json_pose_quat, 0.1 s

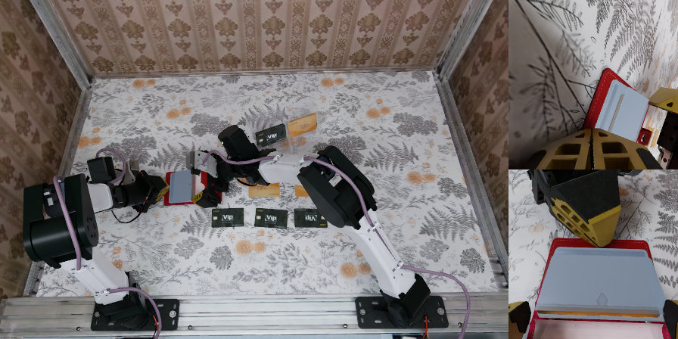R 335 185 29, -6 87 -49, 100 7 1, 93. L 330 274 13, 50 -60 -62, 39 -48 78, 0. Camera -162 -1 947, 50 3 -86, 0 -100 -3
{"right": {"position": [0.335, 0.185, 0.029], "rotation": [0.367, -0.586, -0.634, -0.347], "gripper": 0.093}, "left": {"position": [0.330, 0.274, 0.013], "rotation": [0.408, 0.848, 0.303, 0.152], "gripper": 0.000}}

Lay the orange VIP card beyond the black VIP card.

{"right": {"position": [0.338, 0.184, 0.020], "rotation": [0.360, -0.600, -0.627, -0.343], "gripper": 0.094}, "left": {"position": [0.327, 0.274, 0.009], "rotation": [0.398, 0.853, 0.307, 0.141]}}
